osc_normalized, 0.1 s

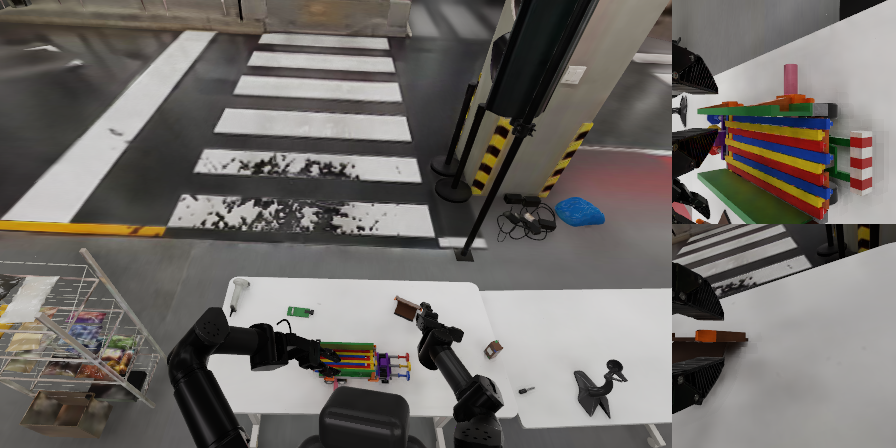R 659 -359 58, 72 -9 -68, -63 33 -71, 34. L 383 26 161, -2 -71 -70, 100 -3 0, 32. Camera -95 78 1398, 69 -4 -72, -2 -100 3

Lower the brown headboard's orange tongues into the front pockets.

[0.014, -0.001, -0.011, 0.000, 0.000, 0.000, 0.35, 0.000, 0.000, 0.000, 0.000, 0.000, 0.000, 0.37]
